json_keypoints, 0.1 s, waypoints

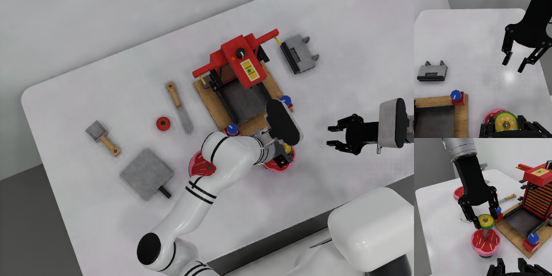R 268 -136 162, 40 58 -71, 82 -57 0, 28. L 298 -23 154, 1 -49 -87, -100 0 -1, 43. Camera 124 261 1420, 21 -10 -97, -44 -90 0
{"right": {"points": [220.0, -206.2, 247.0, 248.3, -122.9, 162.0, 287.5, -149.8, 162.0]}, "left": {"points": [296.4, 35.9, 258.8, 266.1, -23.4, 154.1, 329.0, -23.1, 154.7]}}

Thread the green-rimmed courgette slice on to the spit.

{"right": {"points": [219.6, -206.0, 246.8, 247.6, -122.5, 161.8, 287.3, -149.7, 161.8]}, "left": {"points": [298.0, 36.7, 254.7, 271.7, -23.1, 150.7, 324.4, -22.8, 150.6]}}
